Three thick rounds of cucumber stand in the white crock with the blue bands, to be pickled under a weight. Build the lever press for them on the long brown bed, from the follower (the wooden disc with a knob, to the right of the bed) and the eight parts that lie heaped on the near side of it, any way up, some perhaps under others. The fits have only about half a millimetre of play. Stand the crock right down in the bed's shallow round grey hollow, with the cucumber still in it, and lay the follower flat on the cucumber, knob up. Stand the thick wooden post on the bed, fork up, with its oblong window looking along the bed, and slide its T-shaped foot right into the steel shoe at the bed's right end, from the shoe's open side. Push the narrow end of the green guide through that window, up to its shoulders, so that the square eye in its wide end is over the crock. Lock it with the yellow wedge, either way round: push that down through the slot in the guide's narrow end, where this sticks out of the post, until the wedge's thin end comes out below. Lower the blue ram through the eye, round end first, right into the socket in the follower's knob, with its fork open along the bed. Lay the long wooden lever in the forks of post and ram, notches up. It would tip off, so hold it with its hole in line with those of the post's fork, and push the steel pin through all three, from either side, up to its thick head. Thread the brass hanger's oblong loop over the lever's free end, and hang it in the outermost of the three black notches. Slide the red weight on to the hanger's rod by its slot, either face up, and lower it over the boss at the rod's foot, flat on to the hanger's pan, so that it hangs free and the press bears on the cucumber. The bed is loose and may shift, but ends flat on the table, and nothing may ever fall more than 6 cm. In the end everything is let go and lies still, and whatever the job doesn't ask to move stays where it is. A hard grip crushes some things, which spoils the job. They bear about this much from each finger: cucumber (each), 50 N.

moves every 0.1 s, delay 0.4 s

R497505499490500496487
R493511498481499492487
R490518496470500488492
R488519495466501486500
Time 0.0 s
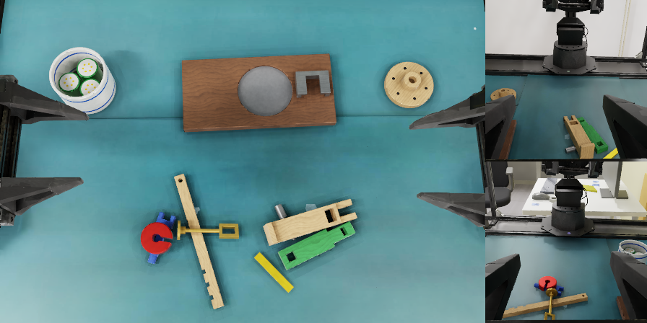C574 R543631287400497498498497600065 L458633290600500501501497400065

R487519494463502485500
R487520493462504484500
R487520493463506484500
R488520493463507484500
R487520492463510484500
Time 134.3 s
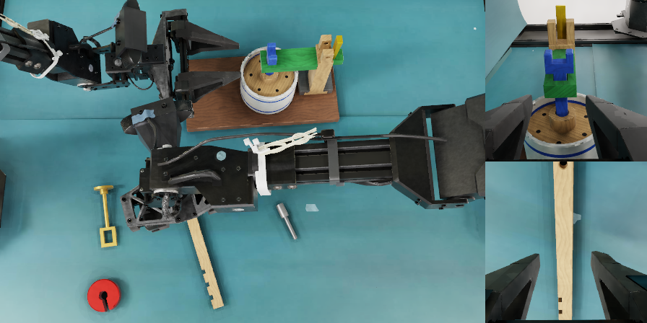C574 R479695286500600500595500530035 L498676337600502507507503400039

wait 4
R500508500
R500517501
R500525500
R501531500
R503532500
R504533499500499497500
R504529500500499497500
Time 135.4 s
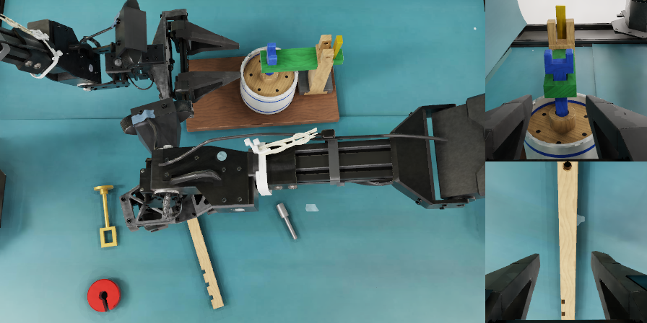C574 R478696286498600500595502530035 L498676337600502507507503400039

R504527500500500497500
R505524500500500497500
R505520500500500497500
R505518499500500497500
R505516499500500497500
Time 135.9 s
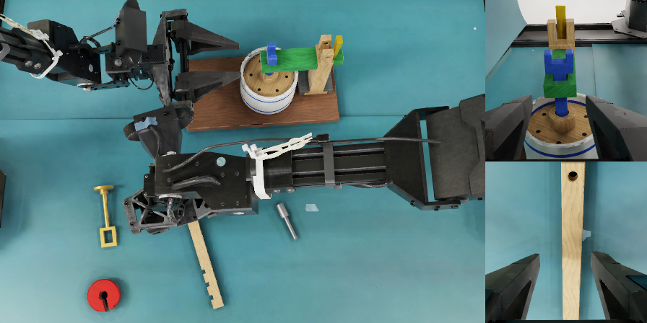C574 R477703286497600500595503531035 L498676337600502507507503400039

R505516500500500497500
R505516500500500496500
R504514500500500497500
R503510500
R501505500
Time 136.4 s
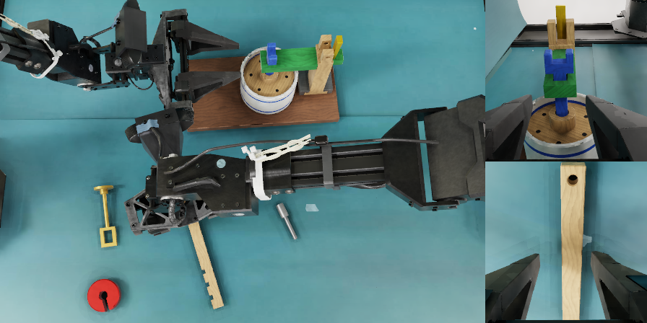C574 R477705286496600500595504531035 L498676337600502507507503400039

R501504500
R501503500
hold
hold
hold
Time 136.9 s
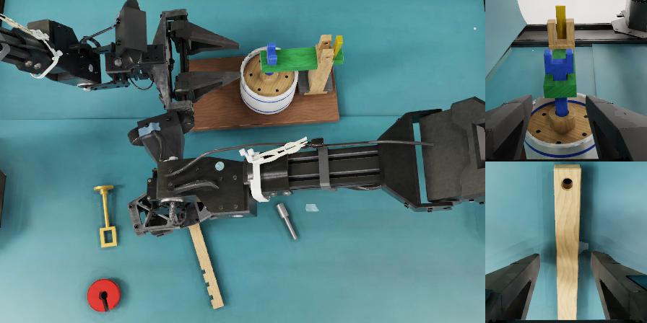C574 R478708286499600500595501531035 L498676337600502507507503400039

R500500500500500500465
R500500500500500500465
R500500500500500500479
R500500500500500500486
R500500500500500500486
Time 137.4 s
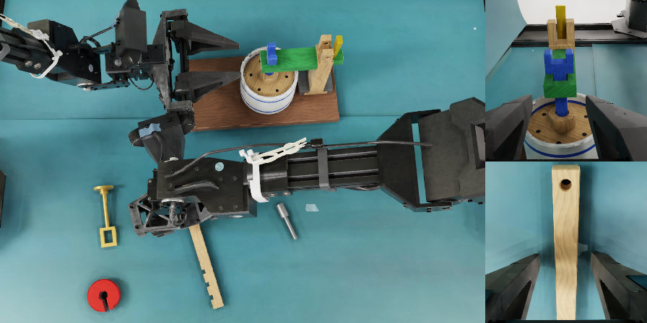C574 R478708286499600500595501531035 L498676337600502507507503400039

R500500500500500500486
R500489500
R499479499
R498468499
R495457499
R494463500500500504490
R493471499500500505490
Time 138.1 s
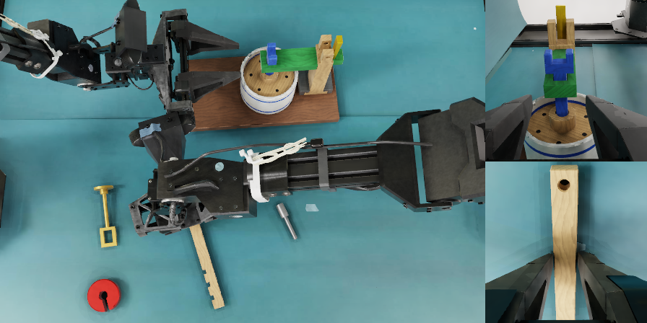C574 R479708286501600500595499531015 L498676337600502507507503400039

R494480500500500504490
R494482500500500504490
R493482500500500504490
R493482500500500504490
R495486500500500503490
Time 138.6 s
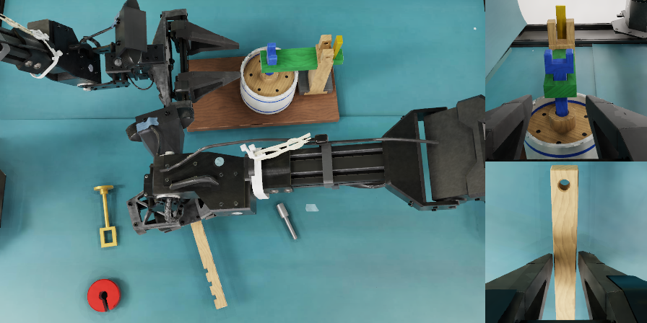C574 R480702286503600500595498531015 L498676337600502507507503400039

R497491500
R499496500
hold
hold
hold
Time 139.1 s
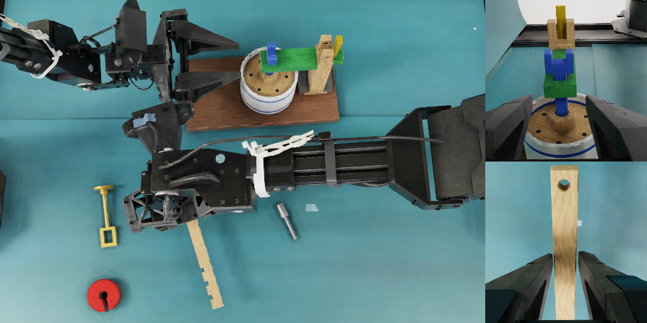C574 R479698286500600500595500531015 L498676337600502507507503400039

hold
R511485506499509502490
R522469512498517504490
R533451520497525507490
R539444527497530509490
R542444527496531511490 L498494482491495500500
R543448525495530512490 L496488465481490500500
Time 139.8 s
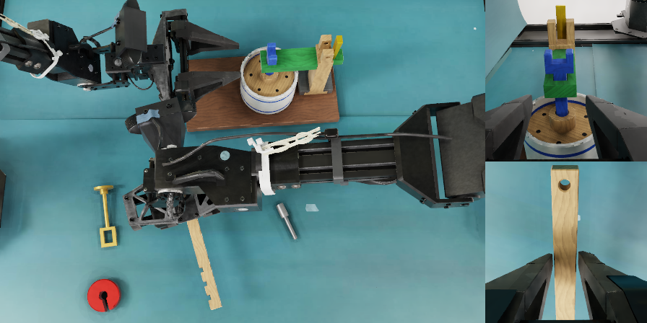C574 R480694286497600499597503525015 L498676337600502507507503400039

R535465518495523509490 L492481441472487498500
R526480513496517506490 L487479429466486497500
R515499505497509501490 L482479428462486495500
R507508501499503498490 L480481431459487494500
R504514500499501497490 L480484435458489494500
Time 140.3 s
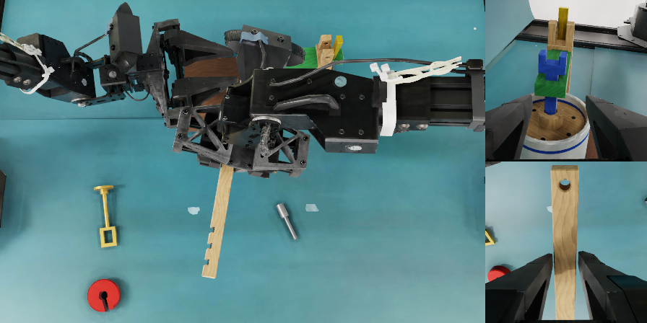C574 R495665297477597500596522481015 L496674331599503516517488402039

R503516499499500496490 L481485438457491494500
R503515499499500497490 L484485442457492494500
R503514500499501497490 L487486445457494494500
R502513500499501497490 L491487450459495496500
R501510500 L492490454461496498500
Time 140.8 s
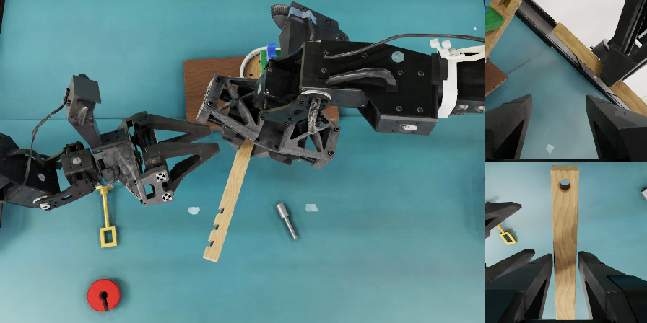C574 R500659299471596500591528470015 L489663301594509532529432433039

R500508501 L501495468472497499500
R500506501 L510498479482499500500
R500503501 L513501490492500500500
L512502494
L509503497
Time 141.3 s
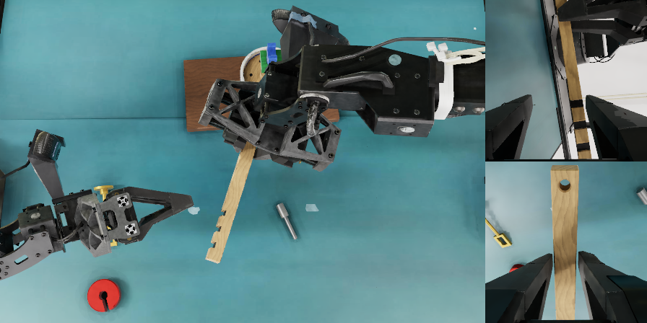C574 R500661299473596500592526470015 L483658282592522532527405486039

L508502497
L506502496
L506501496
L505502497
L505502496
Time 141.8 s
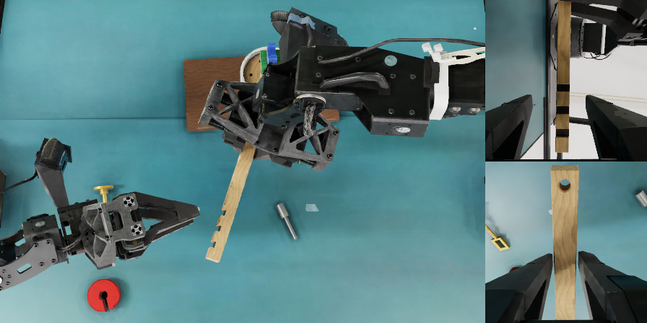C574 R500662299474596499592525469015 L485658277592526530526404503039

L504501497
L503501499
hold
hold
hold
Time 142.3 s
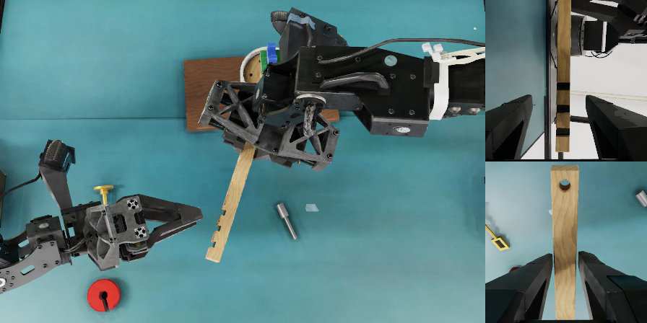C574 R500662299474596499592525469015 L486658277592526530527404502039

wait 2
L508502502
L517505505501501501500
L521506507
L522505508
L519504506
L516503505
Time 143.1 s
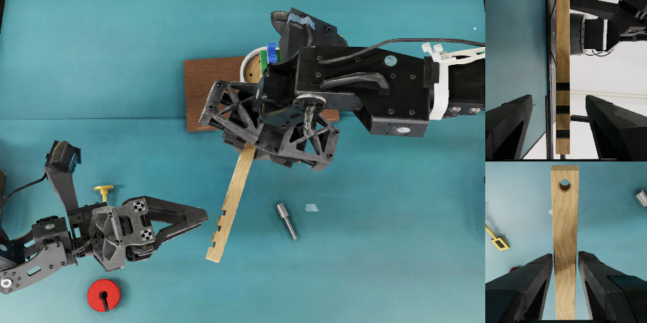C574 R500662299474596499592525469015 L487658277592526529527404501039

L511502503
L508501502
L504500501
hold
L501498500
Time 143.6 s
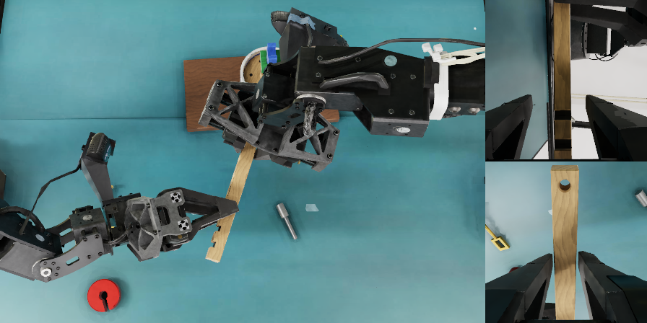C574 R500662299474596499592525469015 L496661280592527529528404499039

hold
L500498500
hold
hold
L500499500500500499460
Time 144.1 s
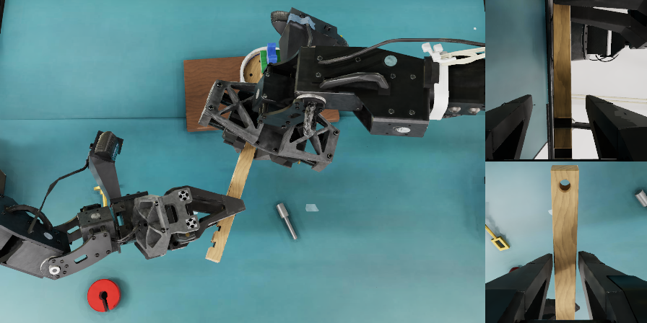C574 R500662299474596499592525469015 L498661280592527529528404500039

L500499499500500499460
L500499500501500500474
L499501499501500500490
L499501499501500500490
L500500500501500500490
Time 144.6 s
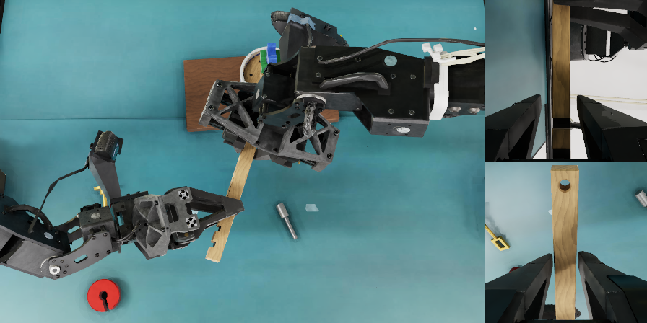C574 R500662299474596499592525469015 L498661280592526529527404500018

hold
hold
hold
hold
hold
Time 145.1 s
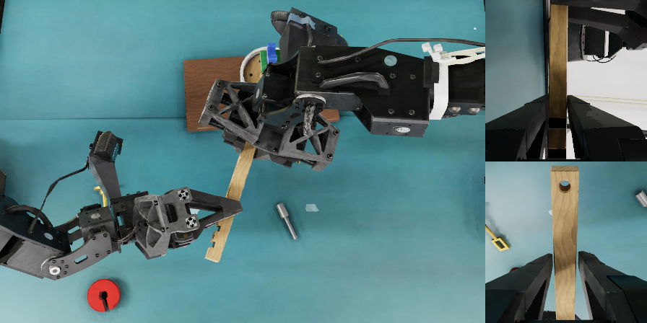C574 R500662299474596500592525469015 L498661280592526529527404500011

hold
hold
hold
hold
R500500500500500500517
R500500500500500500517
R499499500500499500514
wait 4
R502486500
R505472500
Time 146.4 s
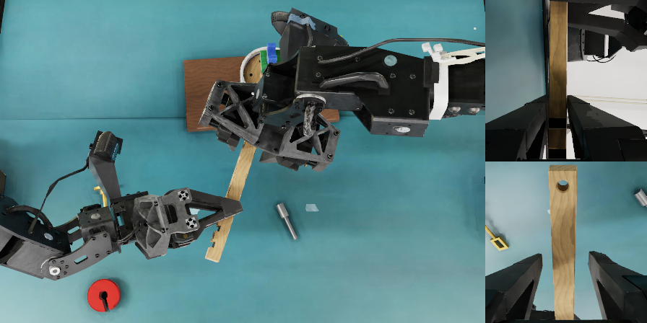C574 R501663299474597499592524469031 L498661280592525530527404499011

R508465501
R509461501500501503500
R506472501
R503483501
R501491501
R500492501
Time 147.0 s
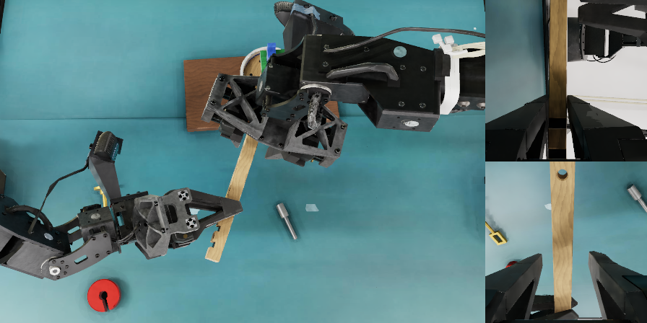C574 R502656299476597499593523470031 L498661280592526529527404499011

R500492501
R500493501
R501495501
R500497502
R500498501
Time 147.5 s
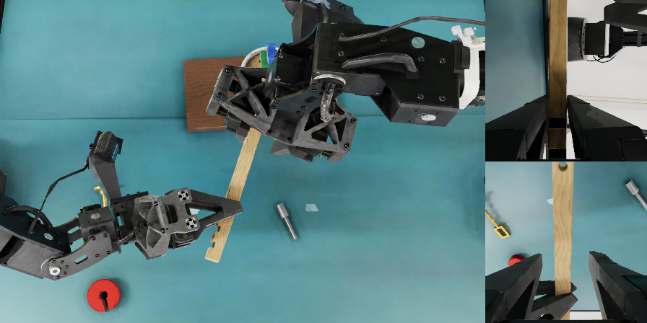C574 R503652299475597499592524470031 L498661280592526529527404499011

hold
hold
hold
R515506517510503505500 L488501513507505506490
R529511534520506510500 L476501525514511511490
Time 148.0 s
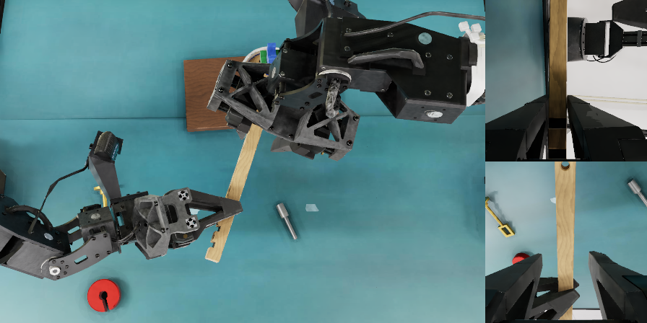C574 R504651299473596499592525469031 L498661280592526529527404500011

R543514549527506516500 L469501544522515517490
R551516557531503519500 L467502553527517520490
R554518560530500520500 L474501556530518522490
R554520558528498518500 L481499555530518522490
R543520542520497512500 L488504554529520523490
R531519528514497506500 L493506553528521524490
R517517512507497501500 L497504552526524524490
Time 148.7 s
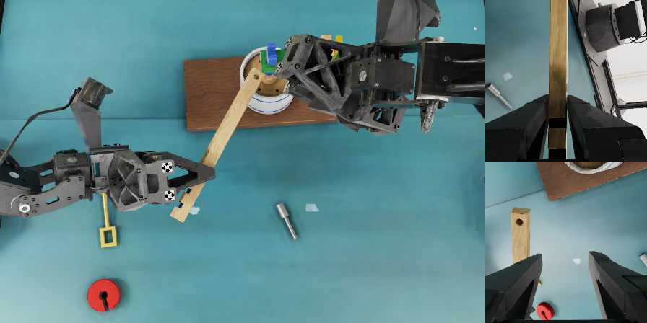C574 R518652317453582532579555475031 L489662294590539520543417465011

R507515503503497498500 L501503551523525523490
R503514499501498496500 L507501549520527522490
R502514499500499496500 L511500547519528522490
R502513499500499496500 L514501541516526519490
R502514499500499496500 L514502536513523516490
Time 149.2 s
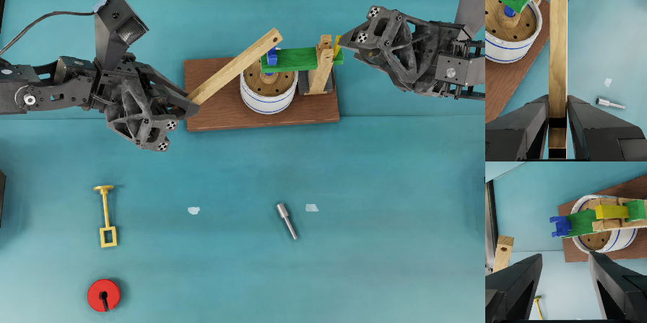C574 R533654332438562549567574491031 L484664317577563513545462419011

R500511499500499497500 L511505524507514509490
R500508499 L507506515504506504490
R500504500 L504506507
R500502499 L502507504
L501505503
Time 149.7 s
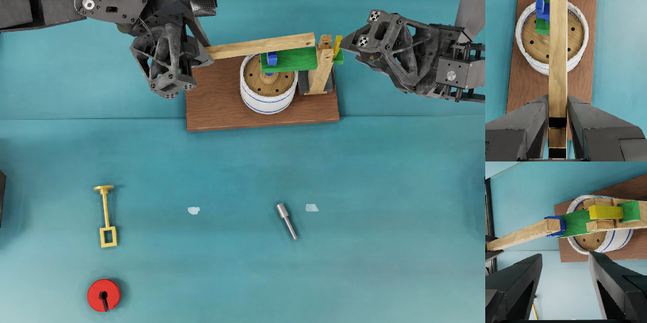C574 R533656332439562549568573493031 L489667334558581505513497401011

L501503501
L499502501
hold
hold
hold
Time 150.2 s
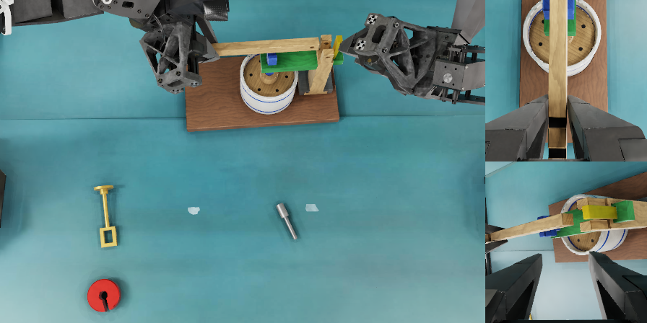C574 R534658332440563548569572493031 L490670337556582505508501400011

hold
hold
hold
hold
hold
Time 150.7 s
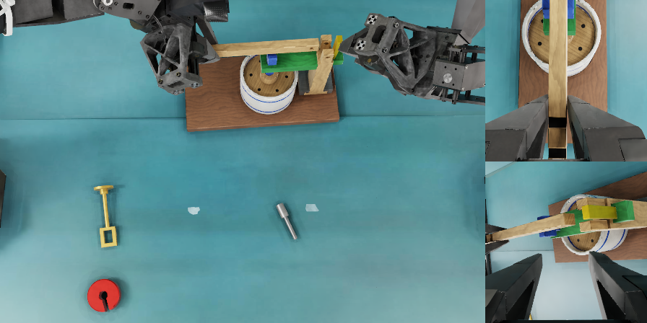C574 R534658332440563549569572492031 L490671336556582505509500400011

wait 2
L501500499
L502501500501501499490
L502501500
hold
L501502498
L500502499
